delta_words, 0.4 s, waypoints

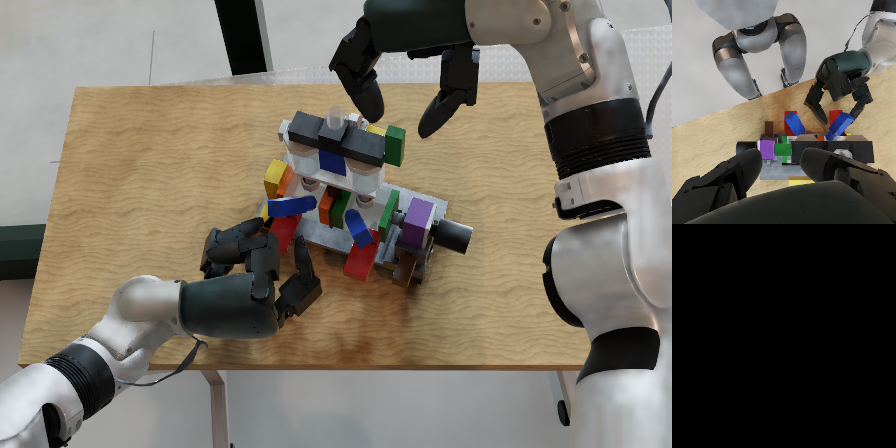R 34 483 344, -17 88 -44, -94 0 35, 30, tips -27 58 124, -24 95 121, -53 37 50. L -75 654 327, 33 19 93, 92 15 -36, 36, tips 20 58 120, 22 101 117, 49 35 47. Camera 803, -3 89 46, 100 3 0

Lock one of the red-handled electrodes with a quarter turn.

R tipaway 0 open 6t500500500i500500500m500500500 L right 1 tipaway 0 open 2t500500500i500499500m500500500
